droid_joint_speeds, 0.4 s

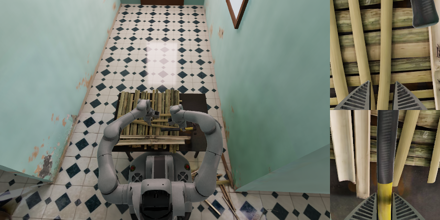R joints 43 -22 -133 -92 43 -53 52, 550 -212 109, 7 -26 -96, 100 3 6, 24. L joints -15 20 98 -65 -10 34 -69, 631 75 81, 10 -6 -99, -98 17 -11, 40. Camera -122 -40 1408, 55 -1 -83, -2 -100 0

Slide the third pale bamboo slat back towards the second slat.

[0.00, 0.00, 0.00, 0.00, 0.00, 0.00, 0.00, 0.96, -0.10, -0.22, 0.25, 0.37, -0.26, -0.23, 0.01, 0.65]
